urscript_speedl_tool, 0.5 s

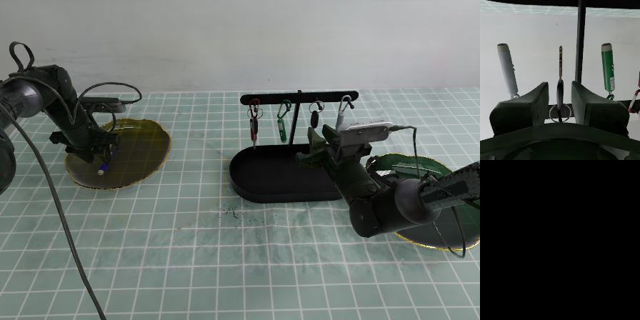R 157 398 469, -21 7 98, -98 0 -21, 25. L -336 485 487, 1 99 16, -100 0 6, 33. Camera 527, -1 71 70, 100 1 0

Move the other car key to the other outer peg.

speedl(in_tool([-0.001, -0.001, 0.029, 0.00, 0.00, 0.00]), a=5) # right
rq_move(188) # right
speedl(in_tool([0.000, 0.000, 0.000, 0.00, 0.00, 0.00]), a=5) # left
rq_move(169) # left
